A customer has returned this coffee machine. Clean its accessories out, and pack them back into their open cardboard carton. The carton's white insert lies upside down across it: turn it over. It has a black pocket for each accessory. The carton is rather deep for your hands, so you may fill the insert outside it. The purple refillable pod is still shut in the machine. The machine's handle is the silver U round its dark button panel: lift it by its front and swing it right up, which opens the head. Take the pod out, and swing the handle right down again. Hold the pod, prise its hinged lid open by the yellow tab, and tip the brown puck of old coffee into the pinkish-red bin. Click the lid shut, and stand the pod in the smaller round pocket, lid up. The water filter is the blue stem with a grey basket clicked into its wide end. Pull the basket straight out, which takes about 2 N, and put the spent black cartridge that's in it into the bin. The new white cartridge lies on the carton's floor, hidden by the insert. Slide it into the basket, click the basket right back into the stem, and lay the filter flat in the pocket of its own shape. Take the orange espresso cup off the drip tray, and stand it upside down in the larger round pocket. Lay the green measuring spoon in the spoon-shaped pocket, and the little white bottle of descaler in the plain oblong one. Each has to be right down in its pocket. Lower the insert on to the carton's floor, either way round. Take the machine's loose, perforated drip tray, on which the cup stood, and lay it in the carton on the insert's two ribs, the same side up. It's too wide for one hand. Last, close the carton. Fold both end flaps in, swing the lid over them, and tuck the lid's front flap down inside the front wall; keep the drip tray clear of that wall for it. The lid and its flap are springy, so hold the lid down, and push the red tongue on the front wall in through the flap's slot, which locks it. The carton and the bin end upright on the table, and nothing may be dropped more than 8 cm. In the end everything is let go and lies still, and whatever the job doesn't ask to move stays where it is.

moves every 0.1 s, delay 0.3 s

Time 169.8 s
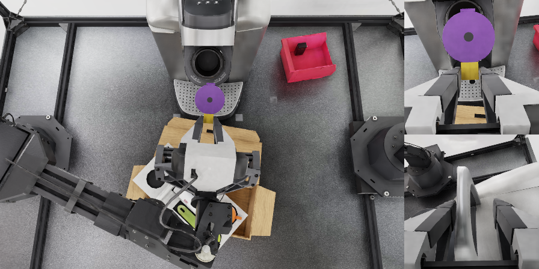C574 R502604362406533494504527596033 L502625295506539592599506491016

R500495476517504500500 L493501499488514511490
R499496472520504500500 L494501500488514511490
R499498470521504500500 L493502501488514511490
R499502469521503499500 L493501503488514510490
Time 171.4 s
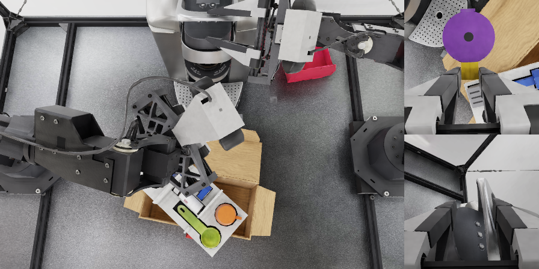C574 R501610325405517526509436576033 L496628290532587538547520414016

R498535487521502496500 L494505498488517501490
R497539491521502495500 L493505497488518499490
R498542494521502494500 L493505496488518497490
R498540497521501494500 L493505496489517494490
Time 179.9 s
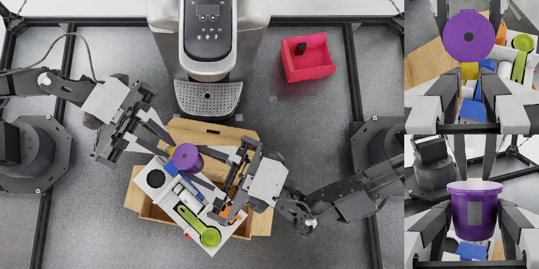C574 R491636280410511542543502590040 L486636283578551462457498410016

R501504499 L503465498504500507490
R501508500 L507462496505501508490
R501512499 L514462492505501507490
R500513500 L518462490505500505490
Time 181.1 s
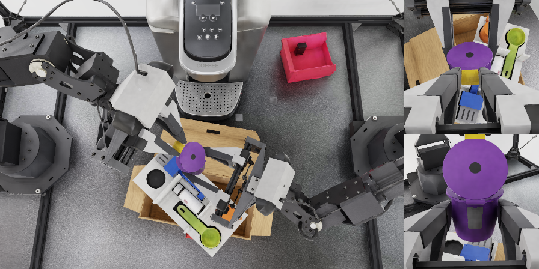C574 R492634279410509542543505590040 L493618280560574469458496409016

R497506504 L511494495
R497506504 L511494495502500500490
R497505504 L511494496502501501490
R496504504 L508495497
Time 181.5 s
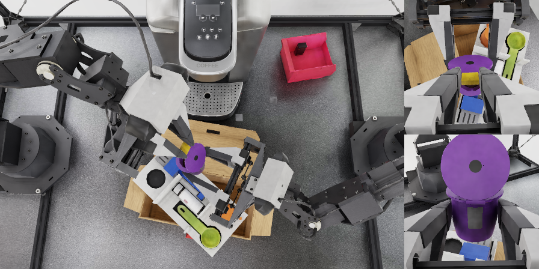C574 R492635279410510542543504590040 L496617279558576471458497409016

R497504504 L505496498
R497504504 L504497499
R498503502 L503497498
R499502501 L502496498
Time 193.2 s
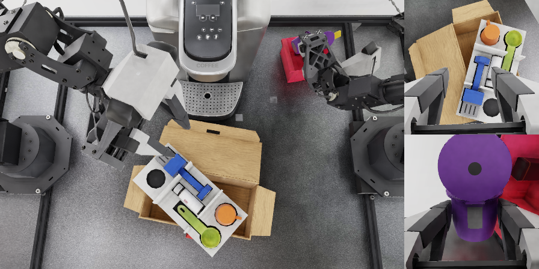C574 R562674365484544588532587463041 L493608280558576472458498409040

R477486469506481493490
R477486469507481493490
R477486469508481492490
R475486468508480492490
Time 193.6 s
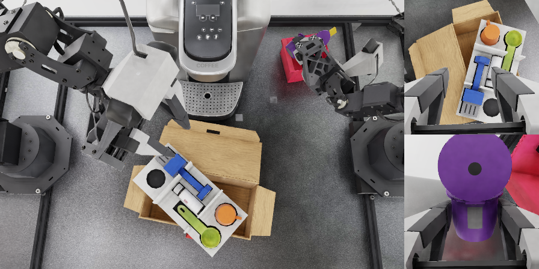C574 R554667356470541586547585476041 L493608280558576472458498409040

R476486468509481493490
R475485467509481493490
R475484466510481493490
R475484466510481493490
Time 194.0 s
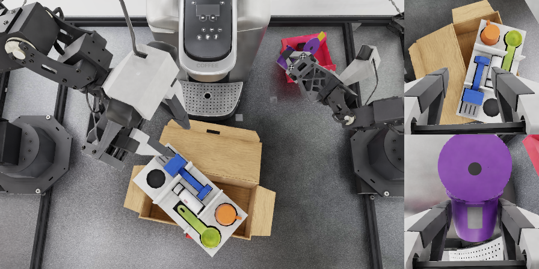C574 R546663345454537581559581497041 L493608280558576472458498409040

R474484465510482494490
R472482465511483495490
R479485476507488498490
R479485476507489498490
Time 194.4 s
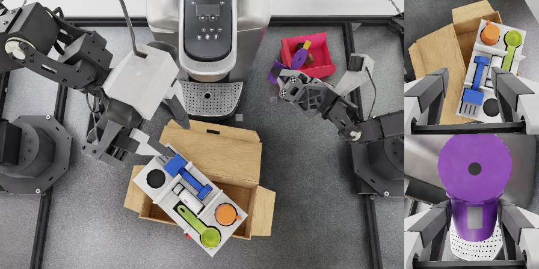C574 R539660333441533573566572520041 L493608280558576472458498409040

R476484472509487497490
R479485474507489498490
R478486472508488498490
R476484471510488497490
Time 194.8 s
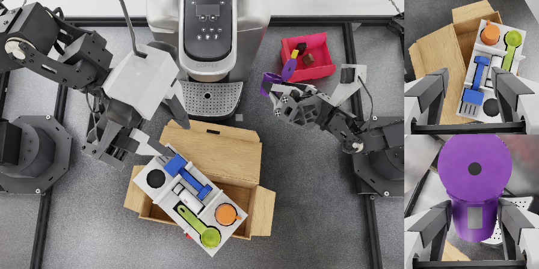C574 R532656325432530567566565538041 L493608280558576472458498409040

R478485474508490498490
R477485472509490498490
R475484469511489497490
R477485472509490498490
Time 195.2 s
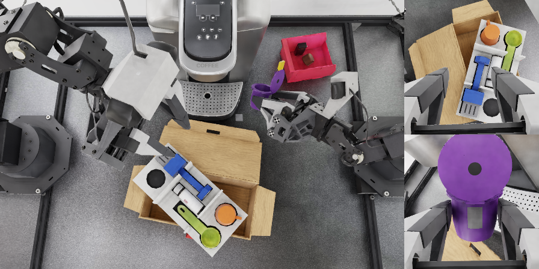C574 R526652316425527561563557553041 L493608280558576472458498409040

R476484470509490499490
R475483468511489498490
R477484469510490499490
R476483468510491499490
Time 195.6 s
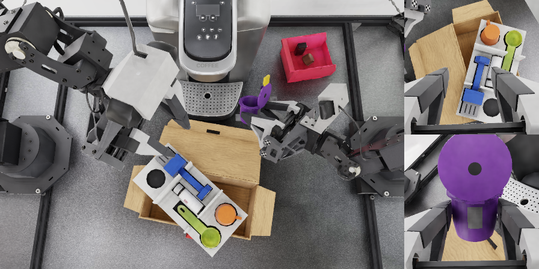C574 R519649308420524555559546566041 L493608280558576472458498409040

R474481467511491499490
R475482468510491499490
R475482468510492500490
R473482467510492500490
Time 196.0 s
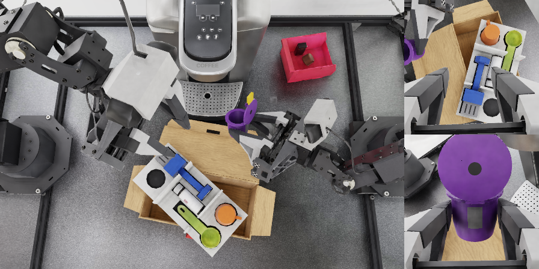C574 R512645298415520549553532578041 L493608280558576472458498409040

R473481467510492500490
R482485477506495501490
R483487482505496502490
R481487484506497502490
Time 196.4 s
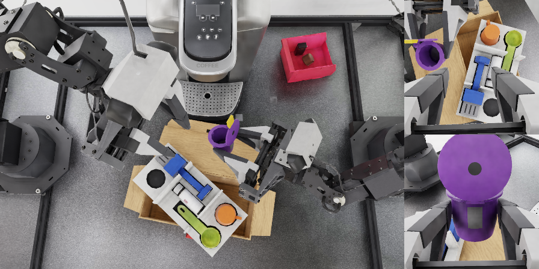C574 R504641288412516544547518587041 L493608280558576472458498409040

R481487484506497501490
R483487486505498501490
R486488487503498502490
R489489489502498502490
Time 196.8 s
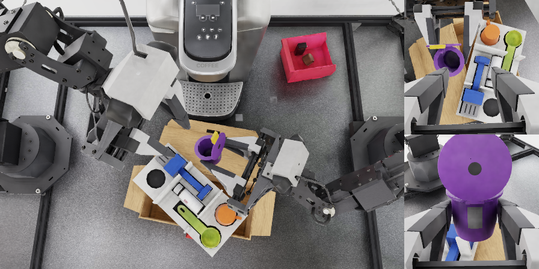C574 R498640284411514543544509589041 L493608280558576472458498409040

R490490492
R490490493501499502490
R489490494502499502490
R489489495502500502490
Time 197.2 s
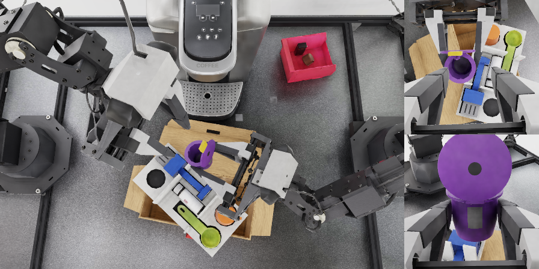C574 R495639282410513543543504590041 L493608280558576472458498409040

R490489496
R493489496
R496491498
R497491498499500503490
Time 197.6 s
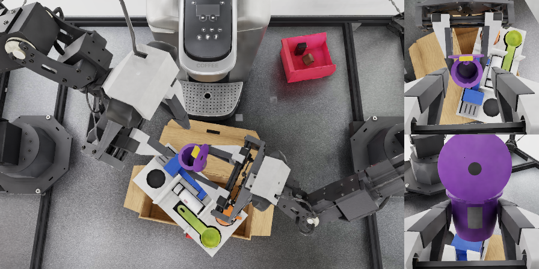C574 R492639280410512543543500590041 L493608280558576472458498409040

R497491498
R497491498
R497491498498499503490
R498492498
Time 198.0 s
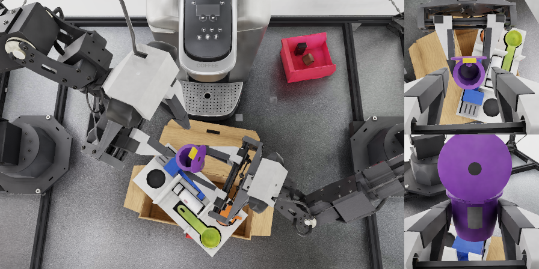C574 R492639280411512543543500590041 L493608280558576472458498409040

R499494499
R500495500
R500497500
R500497500
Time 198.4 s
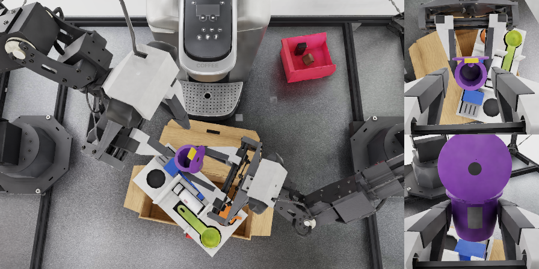C574 R491637280410511542543501590041 L493608280558576472458498409040

R501497501
R500497500
R500498501
hold
hold
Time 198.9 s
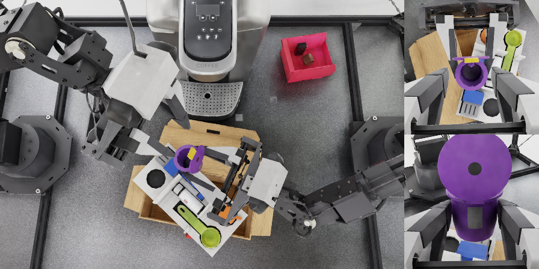C574 R491637280410510542542502591041 L493608280558576472458498409040

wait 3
L501503500502500503500
L502505499503500505500
L504508498505500509500
L504510495507500512500
L504511494507500513500
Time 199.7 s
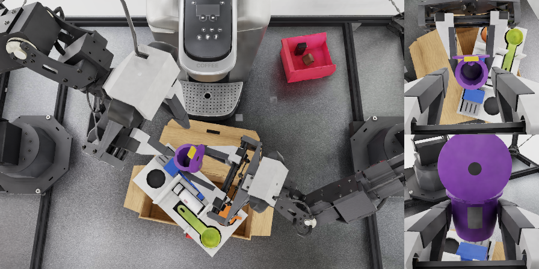C574 R491636280410510542543502590041 L493609281556578473459498409040

L504510495507500512500
L505510496505500508500
L506511496503500505500
L507513495502500503500
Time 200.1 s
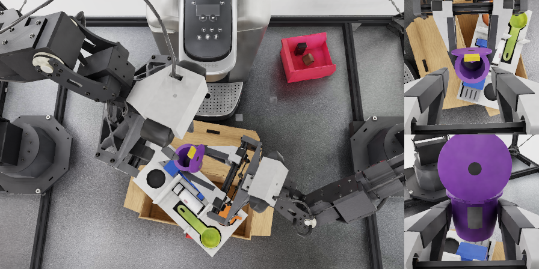C574 R491636280410510542543502590041 L494613280544588480459499409040

L507515495
L505511496
L502507497
L500505498
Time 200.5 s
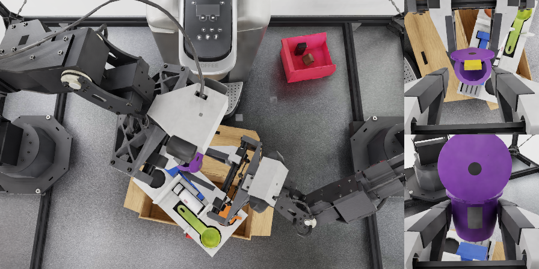C574 R491636280410510542543502590041 L496617279540590482459500409040

L500504498
L500504498500500501468
L500504498500500501468
L500502498500500500481
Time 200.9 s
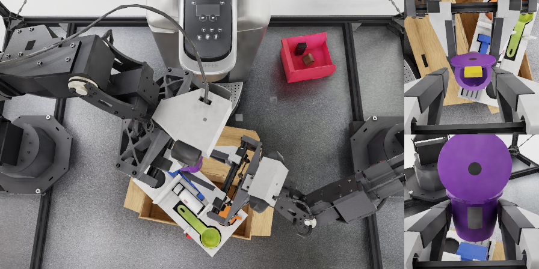C574 R491636280410510542543502590041 L497618279540590482459500409040

L500502500500500500492
L500502500500500501492
L500502500500500500492
L493504503499500497490
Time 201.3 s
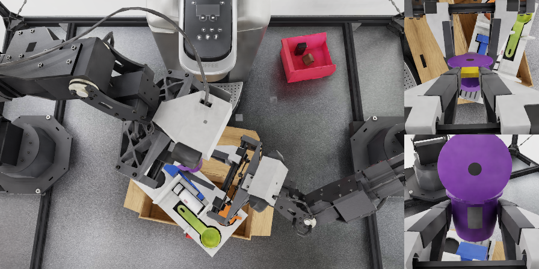C574 R491637280410511542543503590041 L496618279540590482459500409016

L486504507497500493490
L479512510495500490490
L474519513495500489490
L477526511495501489490
L483529508495501491490
L488526507496500494490
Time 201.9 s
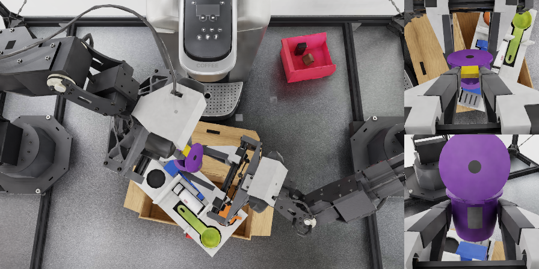C574 R491637280410510542542502591041 L492620280552582477460500409016

L493526504497500496490
L496524503498500497490
L498521502498500498490
L500518502
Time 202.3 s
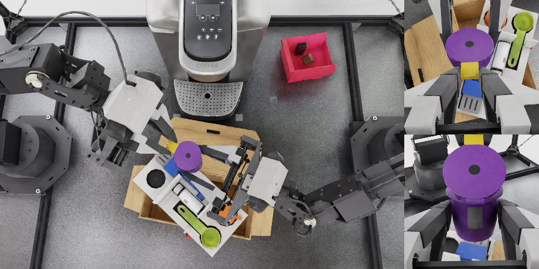C574 R491637280410510542542502591041 L487627283562574473460500409016

L501516502499501499490
L501513502
L502511501499500499490
L503511501
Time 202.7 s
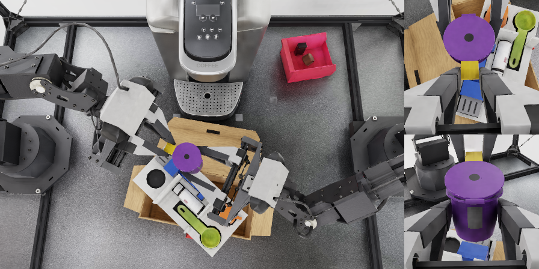C574 R491636279410510542542502591041 L486632283564571471459500409016

L503510500499500499490
L502507501
L502504501
L501503501
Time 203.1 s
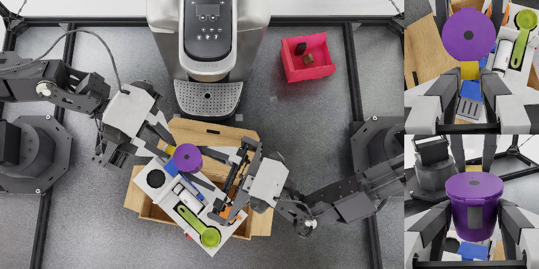C574 R491636280410510542543503590041 L486635283565570471459500409016

L502503501
L502503501
hold
hold
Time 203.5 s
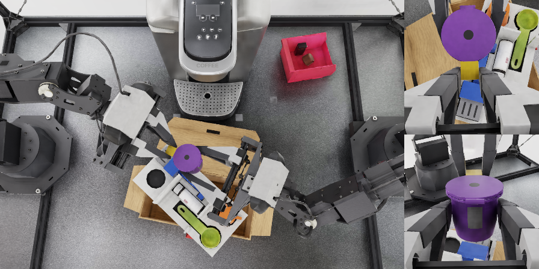C574 R491636280410510542542503590041 L486636283566569471459500409016

hold
L501501502
L501501502
hold
L501502501
L501502501
L501501501
L501501500
L502501500
L502501500
L501501501
L501501501
R500500500501500500522 L502501501
R500500500501500500522 L501501501
R501500498500500499515 L501500500
R502501495
R502502496
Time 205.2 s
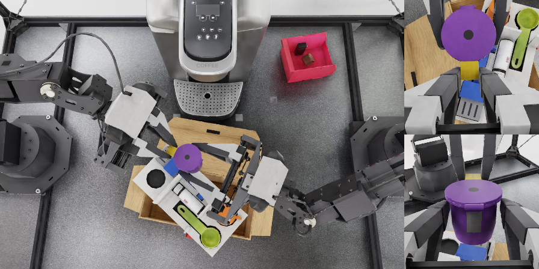C574 R491636281410509543543502590060 L487637283565570471459499409016

R501500495 L500498501
R500501495
R500500496
R500501498
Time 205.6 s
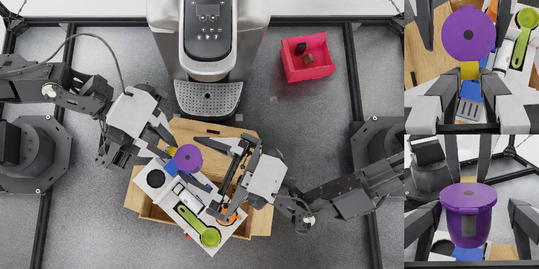C574 R491636281410510543543502590061 L487637283565570470459499409016

hold
hold
hold
hold
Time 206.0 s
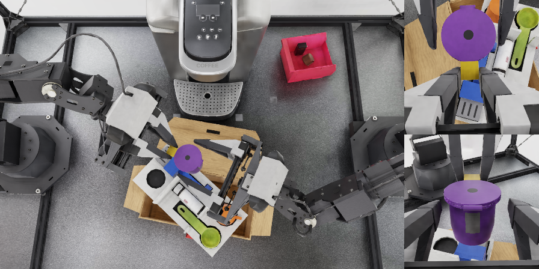C574 R491636280410511542543502590061 L487637283565570470459499409016

R510499495
R519498491
R531497487499498500500 L494494502
R538500487498496499500 L487489504500499501490
R530502492499496499500 L487488504
R523504499497491499500 L484500498500493503490
R521506505494486499500 L480511493500488506490
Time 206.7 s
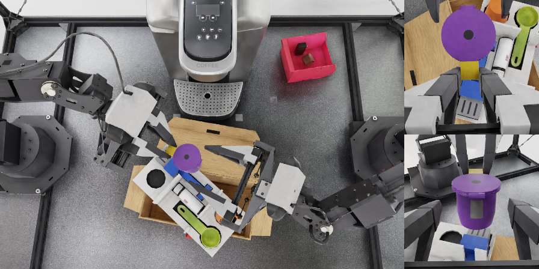C574 R499634275409510540540504591062 L485636284564571470459499409016

R521507508492483498500 L475521486501486508490
R522508510492483496500 L473526483502486507490
R516509509495488496500 L479521488503490504490
R516510507496490496500 L481522489504491502490
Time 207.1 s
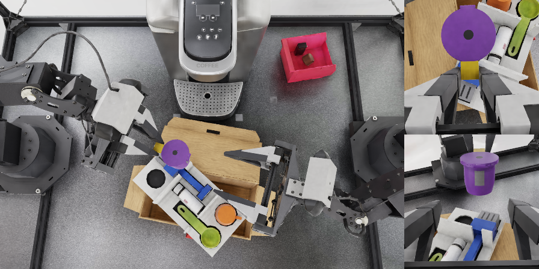C574 R507633274404512524525511596062 L478638283562575479473495404016

R518511506496489494500 L479527490503489501490
R519511508495489494500 L478530488503490501490
R522512510495489492500 L483532489504491500490
R523513509496490490500 L488532494504491499490
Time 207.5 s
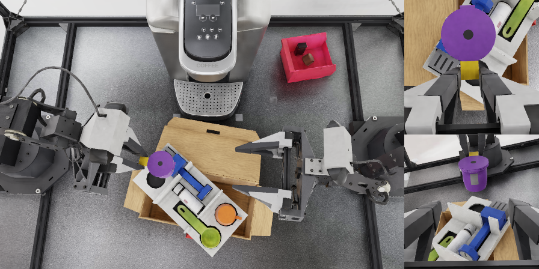C574 R514632275401516506509518598062 L470647279561579490490495401016

R522513508497491490500 L492529495504493499490
R516514506497494491500 L495522497504496500490
R514514506499496491500 L498516499504498500490
R514514506499497491500 L499513500503499500490
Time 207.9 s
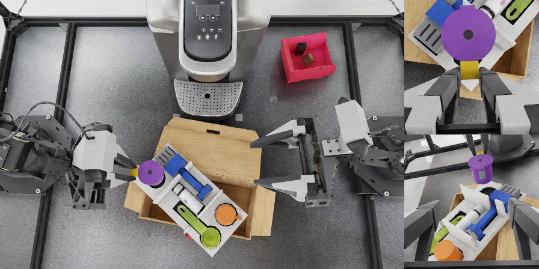C574 R522632277403522491497524597062 L465657276561579500505496400016

R513514507498497491500 L499511499503499500490
R510514506498498491500 L499509499
R508514506499499491500 L499509498
R508515505500500491500 L499509499502500500490
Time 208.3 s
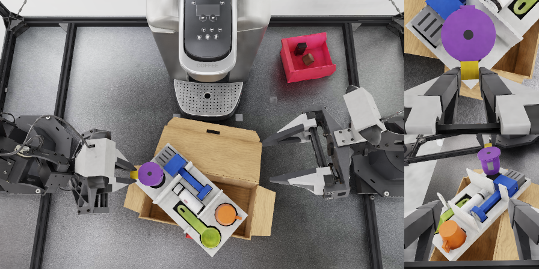C574 R527632278405528484492526596062 L465661276562579504509499400016

R508513505501500492500 L500508499
R507512505502499493500 L499508499502500501490
R504510504502500494500 L499507499
R500509505500501496500 L499505498
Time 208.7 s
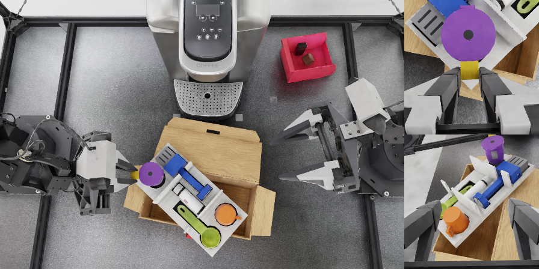C574 R531633279408533481491529595062 L465662276562578506510499401016

R498508504500501497500 L499505499
R496507504 L499504499
R497508504499502497500 L499504499
R497508503499502498500 L499504499
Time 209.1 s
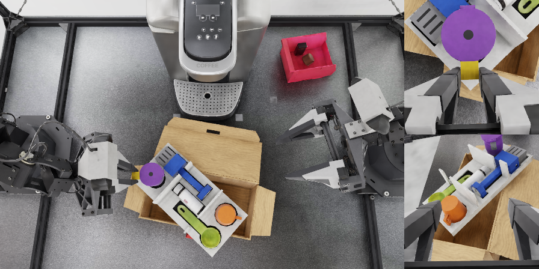C574 R532634279409536480490527596062 L465663276562579506511499401016

R497505502 L498503500
R498504502
R499503501
R499502501
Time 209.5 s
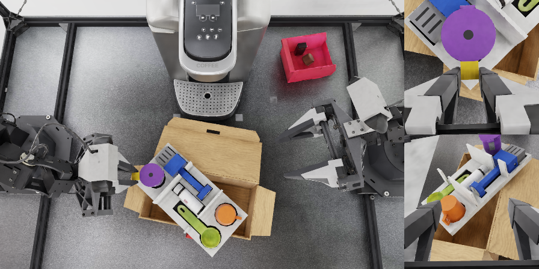C574 R532635279409537481491527596062 L465664276561579507510501401016

hold
hold
hold
hold
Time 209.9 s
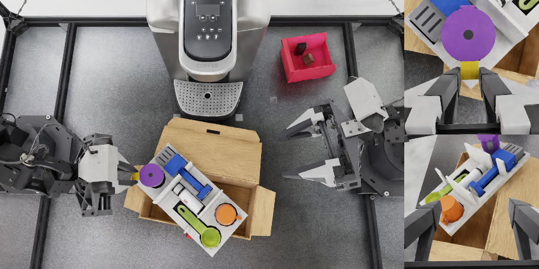C574 R531636280409538481492528596062 L464664276561579507510501400016

L500502499
L500503499
L500502499
hold
L501503499501500501490
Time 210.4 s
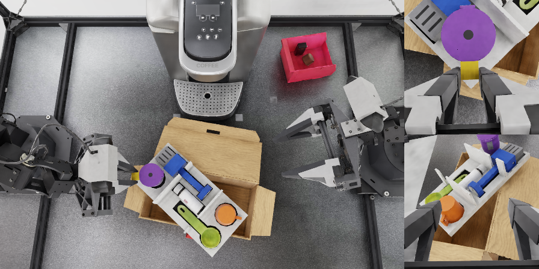C574 R531636280409537481492528596062 L464664276561579507510501401016

L501506499501500502490
L502507500501500502490
L502507499501500502490
L502507500501500502490
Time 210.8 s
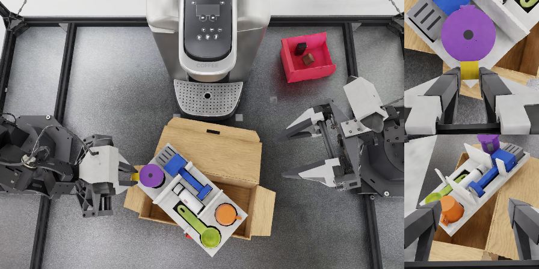C574 R531636280409537481492528596062 L464666276560580508510502401016

L502507500501500502490
L502503500
L501502500
L501502500
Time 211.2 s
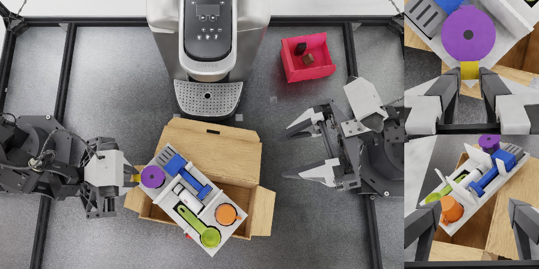C574 R531636280409537481492528596062 L464668275558581509510504401016

L501502500
L501502500
L501502500
L501502500
L501502500
L501502500
L501502500
L501502500
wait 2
L501502500
L501502500500500501518
L501502500500500501518
L501501500500500501513
L502498500
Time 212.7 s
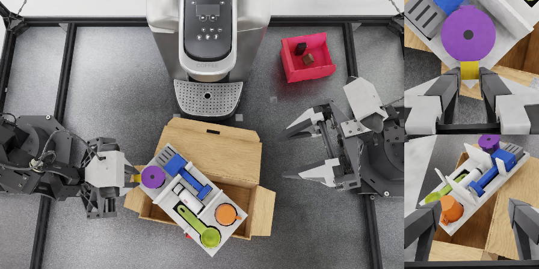C574 R531636280409538481492528596062 L464669275558581509510504401020

L502497500
L502497500
L502497501
L495489500
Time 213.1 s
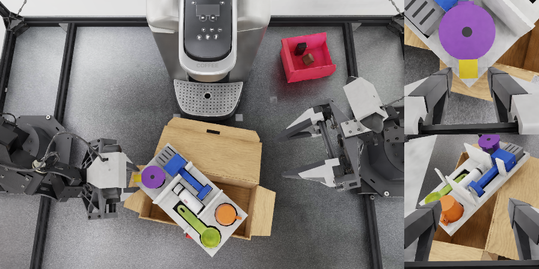C574 R531636280409538481492528596062 L464670275556582509510504401033

L489480498
L490474497498495501500
L494474495497492504500
L505481496496487508492
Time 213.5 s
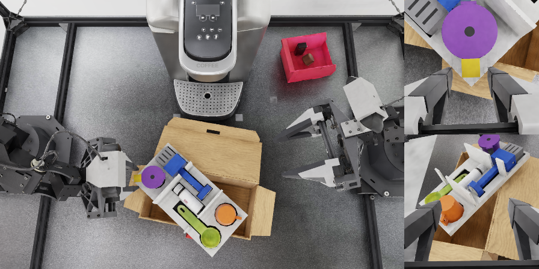C574 R531636280409538481492528596062 L463667276556582510511505401033

L514488498495484510492
L519494500494482511492
L521495501493480511500
L521494500492480511500
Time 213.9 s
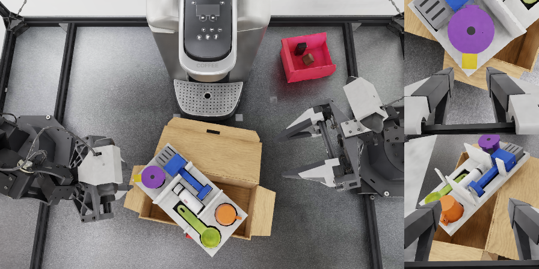C574 R531636280409538481492528596062 L464660274548587513523502403026

L522494500492481511500
L522494500492481510500
L521494500491482510500
L514495500494488507500
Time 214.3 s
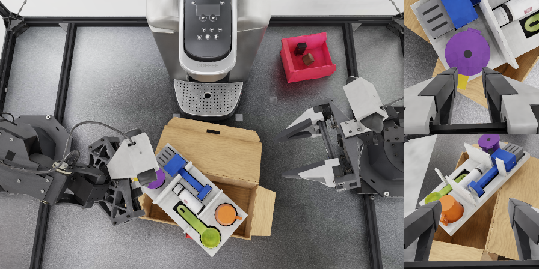C574 R531636280409538481492528596062 L472659274532593515545499411022

L512498500494489507500
L511500499494488508500
L511500500494489507500
L509500500495491507500
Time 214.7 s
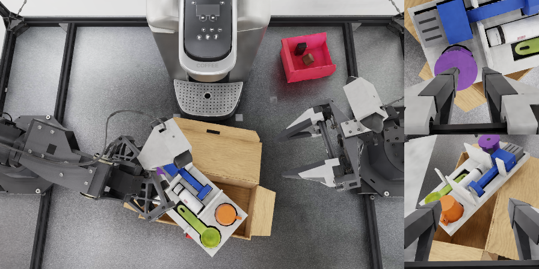C574 R531636280409538481492528596062 L478658274520597512559498420022

L507501499496492506500
L505502499496492506500
L504501500496493506500
L504501500496493506500
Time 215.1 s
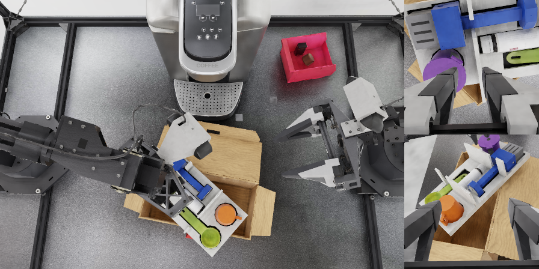C574 R531636280409538481492528596062 L482659274509599508568500427022

L504500500497493505500
L502499499498495503500
L500497500499497501500
L499496500
